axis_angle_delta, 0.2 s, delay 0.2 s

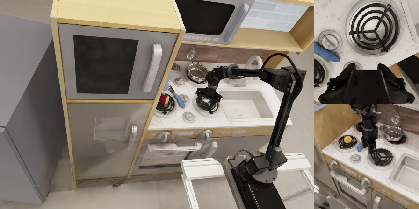R 317 40 73, -8 -4 -100, -51 -86 7, 39. Camera -188 505 767, 56 -29 -78, -19 -96 22

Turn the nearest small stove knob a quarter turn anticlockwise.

position: -1.2 2.7 -0.6; rotation: 0.00 -0.12 -0.99 16.1; gripper: 3.8
